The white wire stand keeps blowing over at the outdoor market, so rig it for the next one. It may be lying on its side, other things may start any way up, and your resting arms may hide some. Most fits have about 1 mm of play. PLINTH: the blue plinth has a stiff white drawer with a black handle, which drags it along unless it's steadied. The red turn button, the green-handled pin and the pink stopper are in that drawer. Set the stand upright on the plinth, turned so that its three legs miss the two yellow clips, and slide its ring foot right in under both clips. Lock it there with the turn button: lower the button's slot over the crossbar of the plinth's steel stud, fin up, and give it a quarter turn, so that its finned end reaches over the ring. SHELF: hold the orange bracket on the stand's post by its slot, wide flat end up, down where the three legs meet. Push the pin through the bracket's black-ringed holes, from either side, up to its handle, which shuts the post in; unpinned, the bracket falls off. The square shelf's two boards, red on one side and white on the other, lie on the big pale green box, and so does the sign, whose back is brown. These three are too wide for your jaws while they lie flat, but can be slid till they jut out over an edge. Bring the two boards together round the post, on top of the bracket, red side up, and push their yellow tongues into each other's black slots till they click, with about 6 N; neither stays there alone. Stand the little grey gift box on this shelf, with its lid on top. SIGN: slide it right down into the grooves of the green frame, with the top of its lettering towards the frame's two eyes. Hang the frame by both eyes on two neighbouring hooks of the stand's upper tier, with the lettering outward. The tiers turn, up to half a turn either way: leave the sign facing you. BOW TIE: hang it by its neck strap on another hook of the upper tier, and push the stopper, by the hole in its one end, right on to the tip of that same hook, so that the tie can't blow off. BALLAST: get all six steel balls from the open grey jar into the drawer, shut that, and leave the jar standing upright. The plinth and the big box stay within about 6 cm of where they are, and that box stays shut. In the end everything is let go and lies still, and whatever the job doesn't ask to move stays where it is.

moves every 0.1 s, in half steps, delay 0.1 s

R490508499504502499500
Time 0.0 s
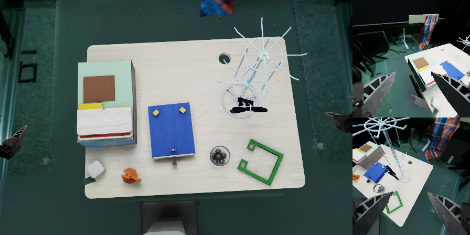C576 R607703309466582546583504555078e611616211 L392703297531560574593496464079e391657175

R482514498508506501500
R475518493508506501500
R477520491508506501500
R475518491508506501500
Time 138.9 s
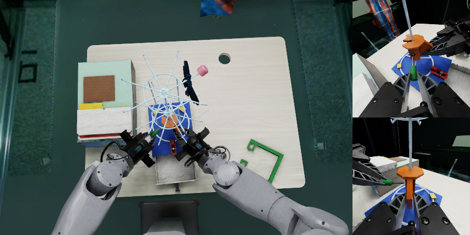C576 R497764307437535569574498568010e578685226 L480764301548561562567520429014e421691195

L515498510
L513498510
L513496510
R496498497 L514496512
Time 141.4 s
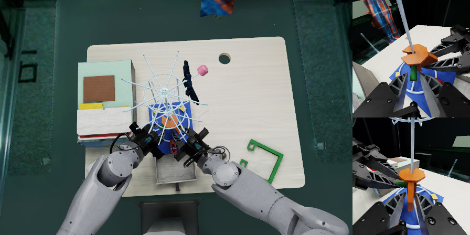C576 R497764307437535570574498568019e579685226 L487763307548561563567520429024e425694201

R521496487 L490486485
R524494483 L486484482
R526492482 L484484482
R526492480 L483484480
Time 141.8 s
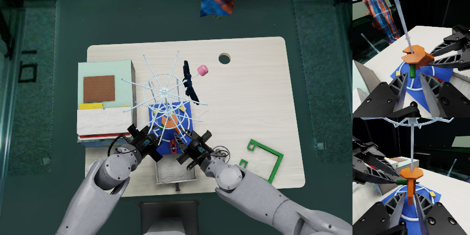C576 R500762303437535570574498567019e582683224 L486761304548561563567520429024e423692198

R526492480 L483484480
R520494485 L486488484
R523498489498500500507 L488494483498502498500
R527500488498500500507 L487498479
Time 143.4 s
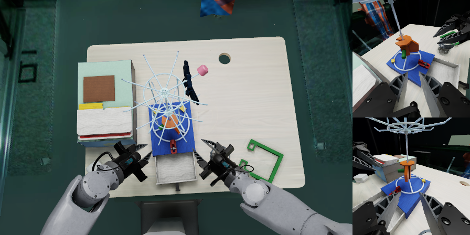C576 R517761291437538568573499568041e593674219 L477760287554564554562513423024e412685188

R529506488498500498500 L487502476
R531504488498500498515 L487502476498504498500
R531504488498500498515 L486502474496504499500
R531504488498500498507 L485502476496504499500
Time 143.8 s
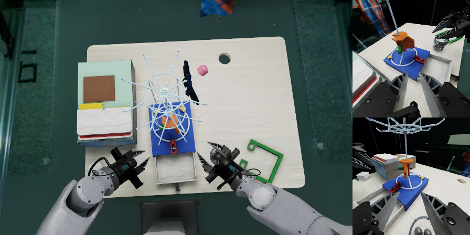C576 R522762288437538567573499569051e595672218 L474761282557565551560510421024e410683185

R531504490 L486502474496506499500
R531504488 L484502474
R531504488 L484502474498504498500
R531506488497500496500 L486502472496504499500
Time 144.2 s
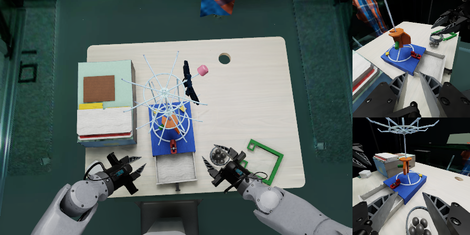C576 R527762285436539567572500569055e597669217 L472761276559565547557507418024e406680184

R531506488 L485504476496504499500
R529504488498500498509 L489502481
R528504486498500498509 L488502483498502500500
R533506488 L490502483496502501500
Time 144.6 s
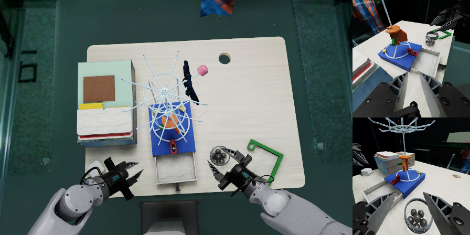C576 R532762283436540566572500569061e598667216 L470762272560566545556505417024e404678182

R532506486 L492500485498504498500
R530508486 L492500485
R530508486498500498500 L488502483498502500500
R525506489 L490502485
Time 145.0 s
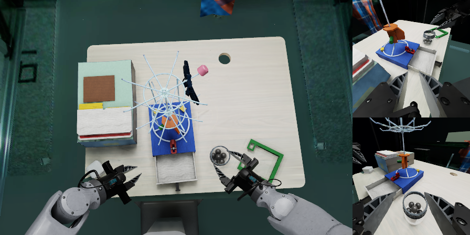C576 R537763279436541565572500570063e599666215 L468763268562567542554503416024e403676181

R523512491 L490500483498504498500
R523518489498500498500 L489500477496504497500
R521520489 L485504478
R519516491498500498500 L487504478498504500500
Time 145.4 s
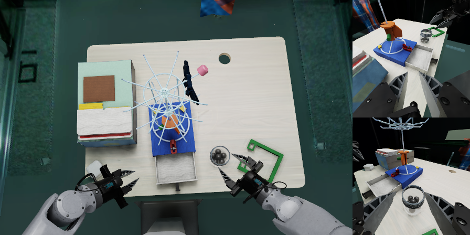C576 R541765277436542565571500570063e600666215 L466763265563566540552501415024e401675181

R515514494 L489504481
R512514496500500498515 L493502491
R508516499500498498515 L497500496
R506516499500498498508
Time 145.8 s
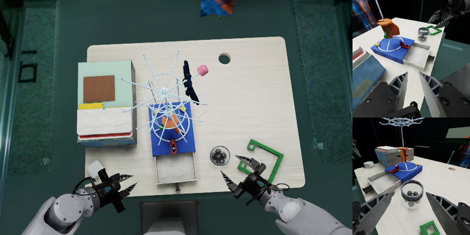C576 R543769276436543563570500571077e599667215 L465764262564567538551501414024e400673180

R506514503
R506514499
R506512501
R506512501498500498500
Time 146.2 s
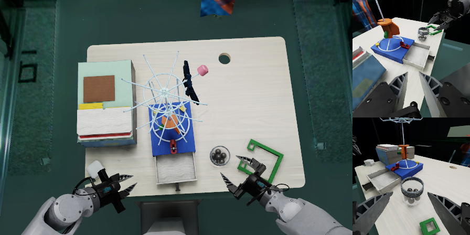C576 R544771275436544563570500571078e597669215 L465764262564567538551501414024e400673180

R504510501e492508489
R504510501e492510487
R506510499
R506510499
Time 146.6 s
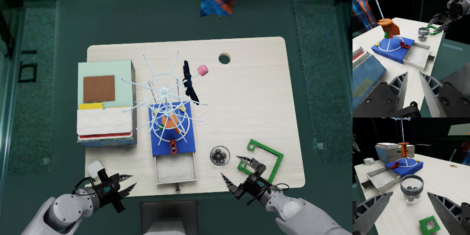C576 R545773275436545563570500571078e596670213 L465764262564567538551501414024e400673180

R506510501
R506510503
R506510503
R506510501500500498500
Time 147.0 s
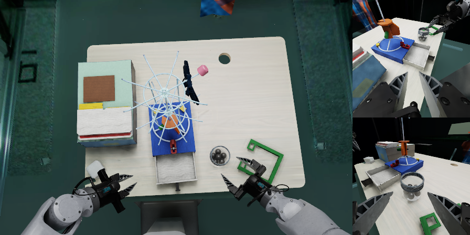C576 R545775274436545562570500572078e595672213 L465764262564567538551501414024e400673180

R504510501
R504506501
R502502502e495504491
R503502504e497504490
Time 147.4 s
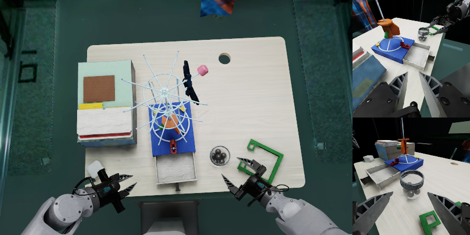C576 R546776274436545562569500572078e594673213 L465764262564567538551501414024e400673180

R504502501
hold
R504502501
R502502502
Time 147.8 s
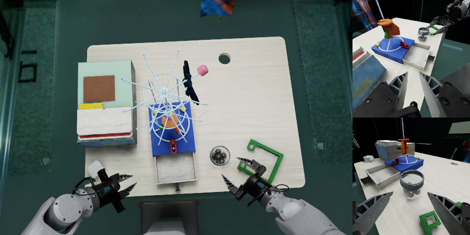C576 R546776274436545562570500572078e594673212 L465764262564567538551501414024e400673180

R502502502
R504500503
R504500503
R504500503
R504500503
R504500503
R504500503
R502502502
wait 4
R493506509
R486512516
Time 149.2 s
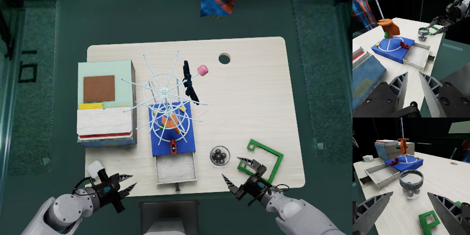C576 R546776275436545562570500572078e593673212 L465764262564567538551501414024e400673180

R480512519
R482512518
R484512516
R486510514
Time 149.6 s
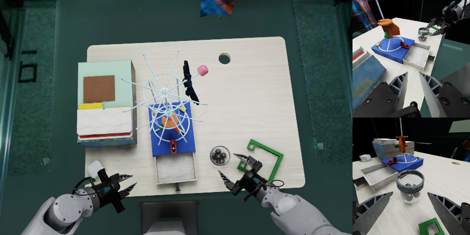C576 R543779278436545563570500571078e591676214 L465764262564567538551501414024e400673180

R487508510
R489508508
R489508508
R487508508
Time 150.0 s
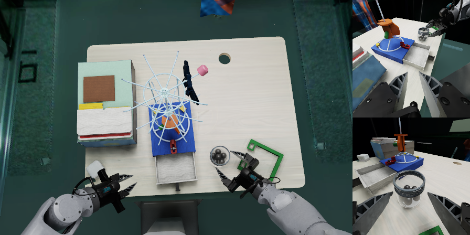C576 R541781281436545563570500571078e588679215 L465764262564567538551501414024e400673180

R489508508
R491506507e487510494
R491506505e489510493
R493506505
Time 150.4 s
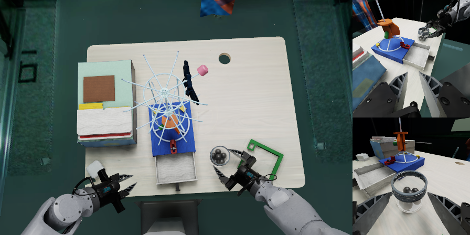C576 R539782283436545562570500572078e586680216 L465764262564567538551501414024e400673180

R494506501
R494504503
R494504503
R493504505
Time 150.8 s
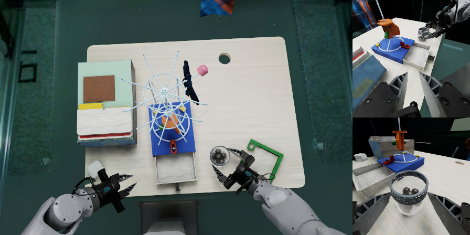C576 R538783284436545563570500571078e585681216 L465764262564567538551501414024e400673180

R493504505
R493506505
R493506505
R491504505
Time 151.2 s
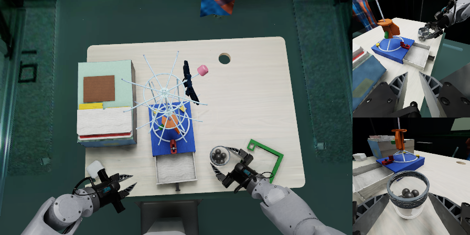C576 R537783285436545563570500571078e584682216 L465764262564567538551501414024e400673180

R490504503
R494504503
R498504500498500500460
R498502498498500500460
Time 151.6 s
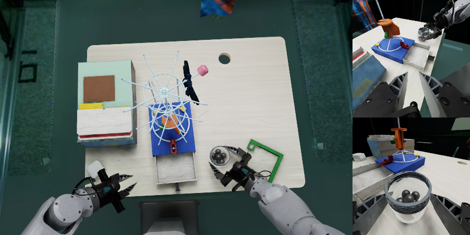C576 R536784286436545562570500571070e583683217 L465764262564567538551501414024e400673180

R500500500500500500460
R500500500500500500460
R500500498500500500460
hold
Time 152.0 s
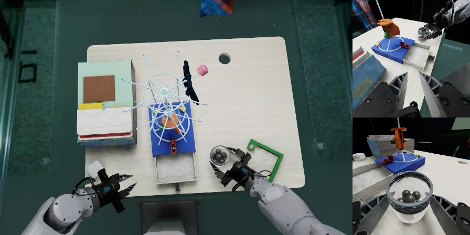C576 R536784286436545562570500571069e584682217 L465764262564567538551501414024e400673180

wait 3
R498462498
R498424498
R487430494493504507490
R478456489485508510490
R470474486485508510490
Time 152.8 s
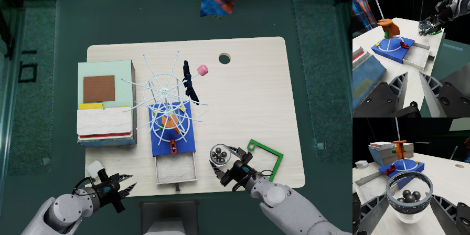C576 R533773284437547562573507568069e592675213 L465764262564567538551501414024e400673180

R472482489487508510490
R475488491487508510490
R473488491487510510490
R481488496493506507490
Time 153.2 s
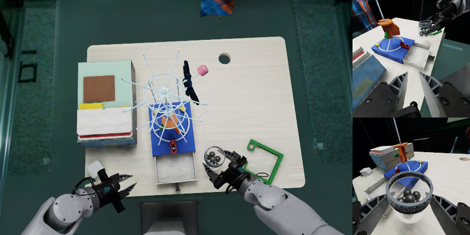C576 R528771282438550561576518563069e594673212 L465764262564567538551501414024e400673180

R481488494493506507490
R479490495489508508490
R471486492487508510490
R473486491487508510490
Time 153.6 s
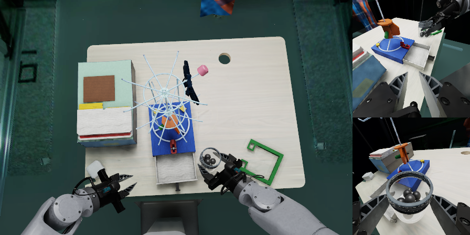C576 R524770280439551560578526557069e594672211 L465764262564567538551501414024e400673180

R481490496493506507490
R481490496493506507490
R475490495489508509490
R469486492487508512490
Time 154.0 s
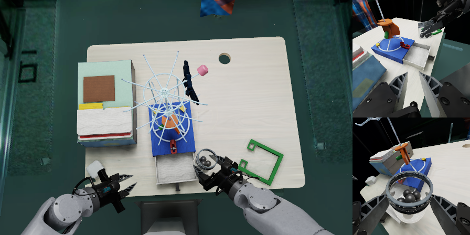C576 R519768278439553559579536549069e594672209 L465764262564567538551501414024e400673180

R471486492487508510490
R479490497493506507490
R479492497491506507490
R475494493487508510490
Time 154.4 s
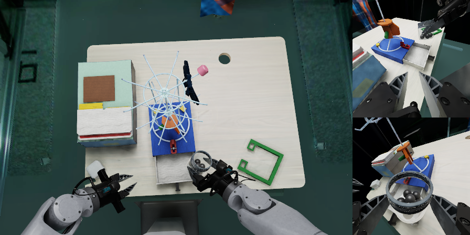C576 R516767276439555557579543543069e594672208 L465764262564567538551501414024e400673180

R467490492487510512490
R469492492487510512490
R467492494487510512490
R469496494485510510490
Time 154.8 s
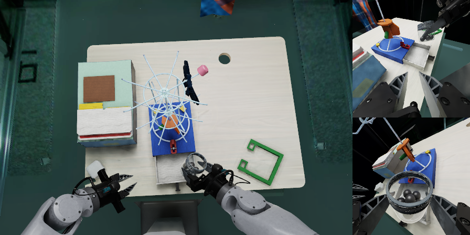C576 R510767274439556556579553532069e593673207 L465764262564567538551501414024e400673180

R467496494485508512490
R469494494487508512490
R469496496487510512490
R469500494487510510490
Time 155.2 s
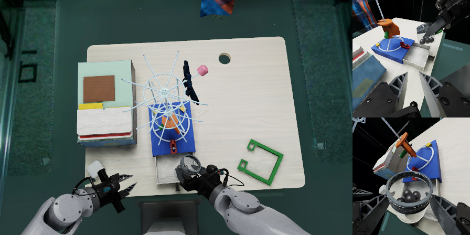C576 R504767272439558553576562519069e590676206 L465764262564567538551501414024e400673180

R469502494487510510490
R469500494487508512490
R469500496485508512490
R471502496485510510490
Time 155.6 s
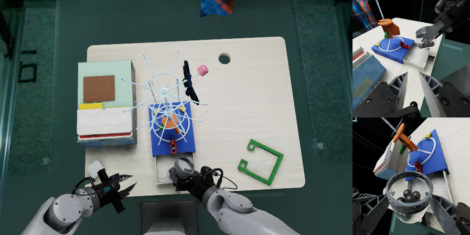C576 R499768270438560551572569507069e587678204 L465764262564567538551501414024e400673180

R469504496485510510490
R471502494487510512490
R476504499481516513490
R476508499476520513490e482514500
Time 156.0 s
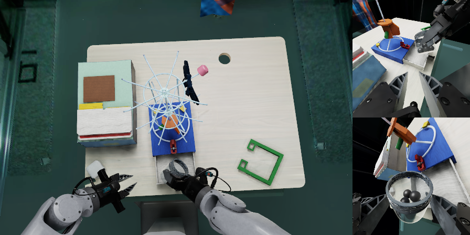C576 R494769269438561549568573495069e584680203 L465764262564567538551501414024e400673180

R482502502485512508490e490508503
R489502508485512508490
R493504511475520511490
R494504513471522510490
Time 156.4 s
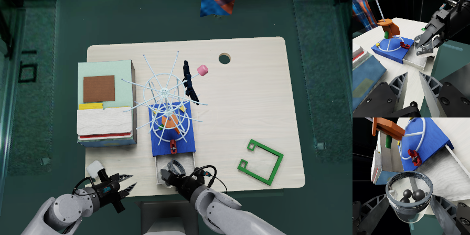C576 R492772269440566546560575471069e581682203 L465764262564567538551501414024e400673180

R493502511471522512490
R492500513473524512490
R493502511473524512490
R492500513478524513490
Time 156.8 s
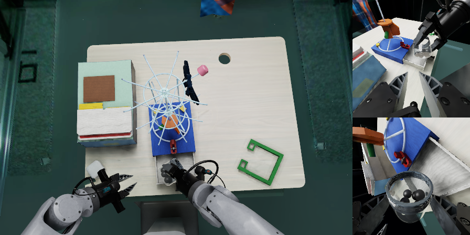C576 R492774270443571541548569446069e578684202 L465764262564567538551501414024e400673180

R494502515479522511490
R495504511479522511490
R496502513481524513490
R497502510481524513490
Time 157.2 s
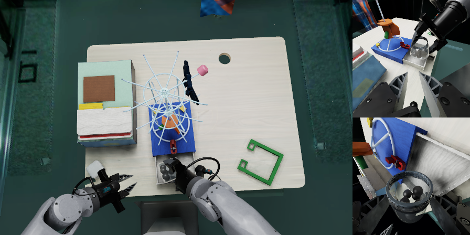C576 R491775272444573539532563429069e575686200 L465764262564567538551501414024e400673180

R497504510481522513490
R497502510485520512490
R497502508485520512490
R497502506485518512490
